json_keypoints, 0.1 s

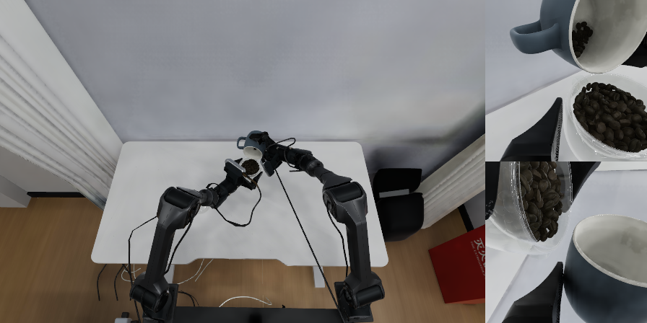R 542 -22 246, 57 73 -38, 17 35 92, 93. L 478 5 179, 73 -64 -25, -65 -76 4, 97. Camera -90 18 1178, 51 2 -86, -1 -100 -2
{"right": {"points": [473.9, -109.6, 291.8, 532.5, -41.9, 194.1, 551.4, -2.2, 297.9]}, "left": {"points": [390.4, 82.3, 208.7, 439.5, -38.7, 181.1, 515.6, 49.6, 176.4]}}

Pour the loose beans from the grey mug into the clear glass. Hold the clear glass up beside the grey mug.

{"right": {"points": [474.6, -105.2, 299.4, 539.2, -21.6, 232.4, 535.1, 4.4, 298.7]}, "left": {"points": [390.5, 82.3, 208.7, 452.7, -23.5, 180.4, 502.6, 34.3, 177.3]}}
